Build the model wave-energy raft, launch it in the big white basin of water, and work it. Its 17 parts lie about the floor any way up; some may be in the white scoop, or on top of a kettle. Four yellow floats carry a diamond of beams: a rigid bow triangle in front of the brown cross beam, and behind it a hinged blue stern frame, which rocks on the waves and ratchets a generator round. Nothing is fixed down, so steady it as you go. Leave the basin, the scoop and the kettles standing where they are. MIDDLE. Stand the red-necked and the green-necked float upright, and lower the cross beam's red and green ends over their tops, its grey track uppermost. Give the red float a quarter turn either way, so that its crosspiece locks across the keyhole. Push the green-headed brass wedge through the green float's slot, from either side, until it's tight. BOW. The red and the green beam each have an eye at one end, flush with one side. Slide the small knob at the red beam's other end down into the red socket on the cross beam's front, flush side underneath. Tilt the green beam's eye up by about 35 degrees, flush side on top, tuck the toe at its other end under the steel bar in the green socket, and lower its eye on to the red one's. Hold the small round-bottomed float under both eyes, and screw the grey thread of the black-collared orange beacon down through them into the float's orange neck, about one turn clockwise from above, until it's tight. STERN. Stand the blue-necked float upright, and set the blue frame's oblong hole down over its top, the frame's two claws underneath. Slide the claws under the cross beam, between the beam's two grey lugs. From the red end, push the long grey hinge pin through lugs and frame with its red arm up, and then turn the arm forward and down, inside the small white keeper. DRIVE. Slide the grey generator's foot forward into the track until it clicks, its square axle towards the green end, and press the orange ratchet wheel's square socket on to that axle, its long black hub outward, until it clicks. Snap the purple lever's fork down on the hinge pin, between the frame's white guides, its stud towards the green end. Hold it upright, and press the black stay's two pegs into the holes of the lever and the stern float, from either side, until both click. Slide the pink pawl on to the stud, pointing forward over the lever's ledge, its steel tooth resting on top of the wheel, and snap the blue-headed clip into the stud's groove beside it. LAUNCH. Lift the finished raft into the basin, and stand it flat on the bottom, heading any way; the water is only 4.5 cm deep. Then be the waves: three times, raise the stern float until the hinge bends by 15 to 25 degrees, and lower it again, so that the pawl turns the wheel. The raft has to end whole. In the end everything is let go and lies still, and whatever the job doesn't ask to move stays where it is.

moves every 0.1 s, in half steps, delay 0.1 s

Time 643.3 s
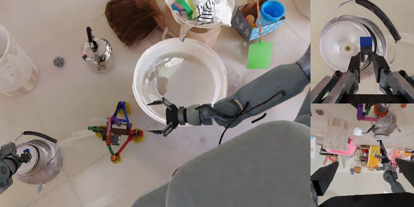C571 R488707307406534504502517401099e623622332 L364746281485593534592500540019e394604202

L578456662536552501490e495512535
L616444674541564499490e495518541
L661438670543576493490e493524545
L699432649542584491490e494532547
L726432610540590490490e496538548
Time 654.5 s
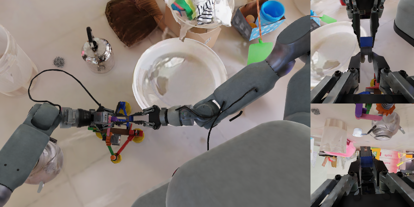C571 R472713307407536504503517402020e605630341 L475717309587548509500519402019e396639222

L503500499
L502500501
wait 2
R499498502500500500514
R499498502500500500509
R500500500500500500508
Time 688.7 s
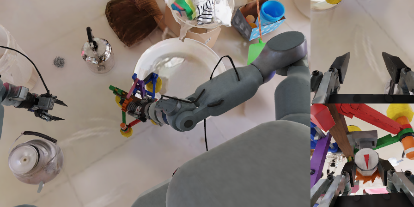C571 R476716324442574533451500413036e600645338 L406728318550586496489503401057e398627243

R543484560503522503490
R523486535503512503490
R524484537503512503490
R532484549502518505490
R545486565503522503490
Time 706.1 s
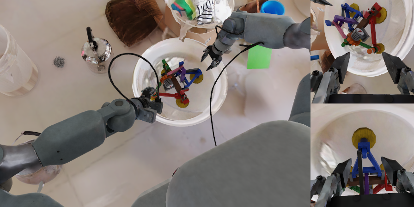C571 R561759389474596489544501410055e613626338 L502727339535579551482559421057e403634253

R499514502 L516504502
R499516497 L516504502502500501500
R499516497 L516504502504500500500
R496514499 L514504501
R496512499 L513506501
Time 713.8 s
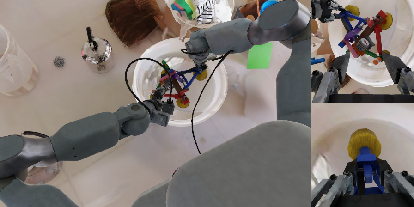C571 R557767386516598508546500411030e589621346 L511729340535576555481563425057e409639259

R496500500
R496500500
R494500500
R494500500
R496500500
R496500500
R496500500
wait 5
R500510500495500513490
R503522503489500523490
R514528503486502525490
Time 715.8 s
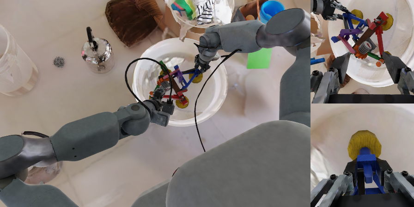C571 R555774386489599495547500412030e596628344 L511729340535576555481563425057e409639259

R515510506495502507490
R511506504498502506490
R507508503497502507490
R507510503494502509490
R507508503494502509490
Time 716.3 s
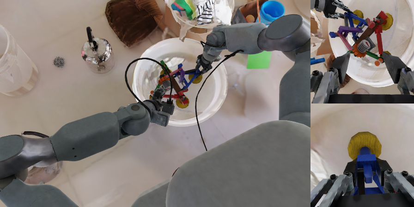C571 R556776386481598491546500411030e598632343 L511729340535576555481563425057e409639259

R506508502494502509490
R504506501497502507490
R504504501
hold
hold
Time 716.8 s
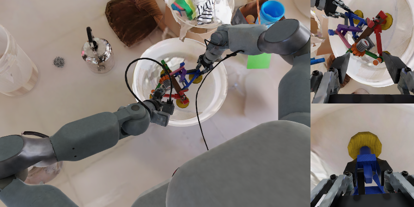C571 R556777387477597488546500411030e598634342 L511729340535576555481563425057e409639259

hold
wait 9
R504486500506500485490
R506472500514500469490
R498460499518498464490
R493458495518496466490
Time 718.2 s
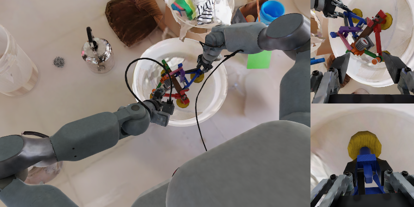C571 R558774387493600497544500410030e596628344 L511729340535576555481563425057e409639259

R491460494518496466490
R490460492518498464490
R492476493511498478490
R493490495502498494490
R503500499
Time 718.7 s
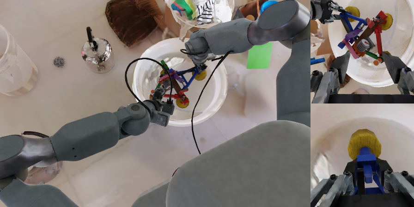C571 R556767387515599509545501411030e589621346 L511729340535576555481563425057e409639259

R504500500
R504500500
R504500500
R504500500
R504500500
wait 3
R504514501492500514490
R506528502484500530490
R511534504483502532490
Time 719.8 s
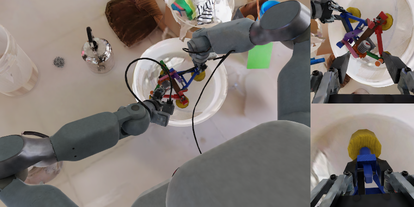C571 R555770386504600503547501412030e592623345 L511729340535576555481563425057e409639259

R513528505486502525490
R508522507490502520490
R506512507496502511490
R506510507496502509490
R499510504496502511490
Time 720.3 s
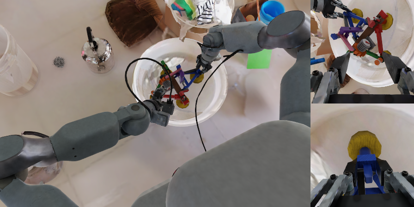C571 R557774386489599494546500411030e597629343 L511729340535576555481563425057e409639259

R500510504496502511490
R504510506496502509490
R502508505494502510490
R500508504494502510490
R498508506496500509490
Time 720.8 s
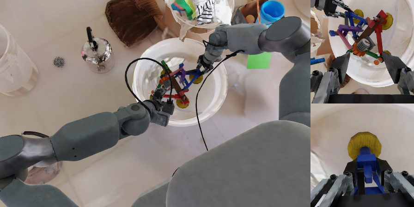C571 R557777386479597489546500411030e598633342 L511729340535576555481563425057e409639259

R496504505
R497502503
R495502502
R495502502
R497500501
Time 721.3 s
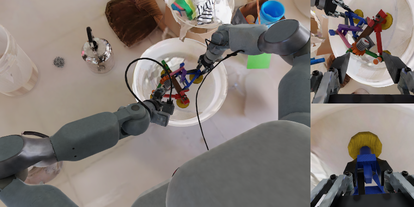C571 R557778387476596488546500411030e598635342 L511729340535576555481563425057e409639259

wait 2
R497500501500500500525
R497500501500500500525
R498500499500500500521
R502500501500502500507
hold
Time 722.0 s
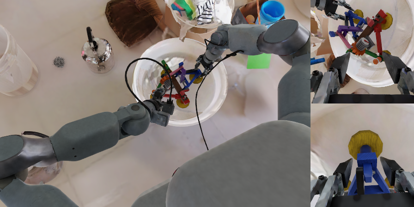C571 R556778386476596488546500411052e598635342 L511729340535576555481563425057e409639259

hold
R504500500
R513462505
R520422510
R521400517
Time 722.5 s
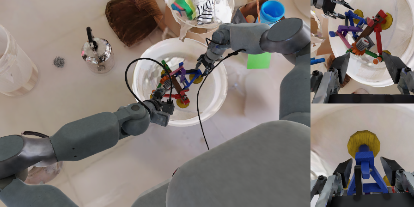C571 R559771388476596488545500411053e602631341 L511729340535576555481563425057e409639259

R515400512
R515402510
R515402510
R509442506
R499480502
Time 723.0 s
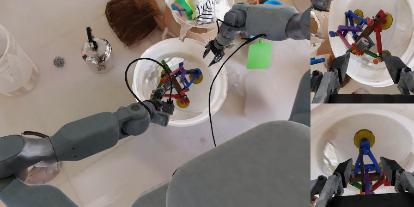C571 R563748391476596489545501411053e611617339 L511729340535576555481563425057e409639259

R500500496
hold
hold
hold
hold
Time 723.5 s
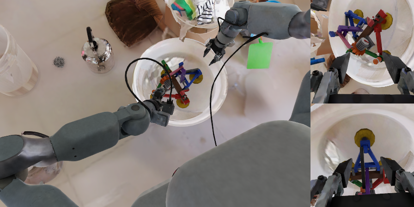C571 R563749390476596488545500411053e612616339 L511729340535576555481563425057e409639259

hold
hold
hold
hold
hold
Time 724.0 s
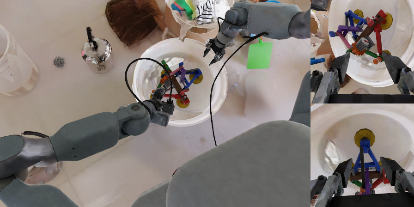C571 R563749390476596488545500411053e612616339 L511729340535576555481563425057e409639259

hold
hold
hold
hold
hold
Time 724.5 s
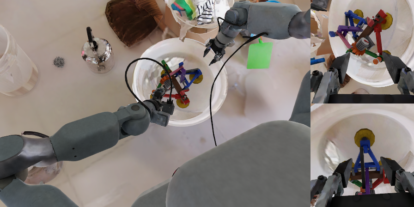C571 R563749390476596488545500411053e612616339 L511729340535576555481563425057e409639259

done
